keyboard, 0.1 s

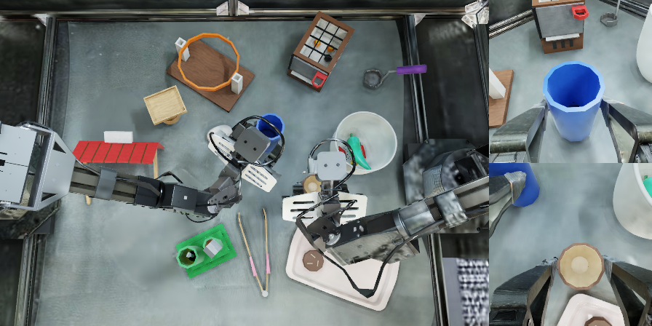R 154 777 118, -3 82 57, 100 1 4, 45. L 61 775 229, 55 43 71, 78 2 -62, 56. Camera 845, 2 98 21, 100 -2 0

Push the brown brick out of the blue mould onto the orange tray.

R> f4 x10 L> x11
